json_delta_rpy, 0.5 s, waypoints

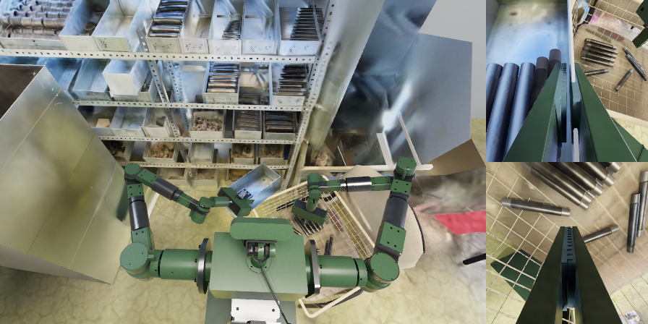R 300 -251 186, -5 -5 -100, -42 -91 7, 0. L 348 25 302, 35 -63 -70, -73 -65 21, 3. Camera -177 33 1463, 54 3 -84, 4 -100 -1

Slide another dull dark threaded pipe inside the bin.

{"right": {"position": {"x": 51.6, "y": 156.2, "z": 116.3}, "rotation": {"roll": -4.2, "pitch": 3.2, "yaw": -10.4}}, "left": {"position": {"x": 0.1, "y": -0.1, "z": 0.2}, "rotation": {"roll": 0.0, "pitch": -0.1, "yaw": 0.0}, "grip": 0.00}}
